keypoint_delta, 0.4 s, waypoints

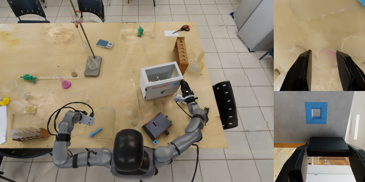R 287 798 443, -23 0 97, -1 -100 0, 52. L -335 872 252, 4 96 28, -33 27 -91, 33. Camera 1024, -1 90 44, 100 1 0

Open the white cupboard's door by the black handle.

R518501453466495490467506490 L500500500499501496501499504
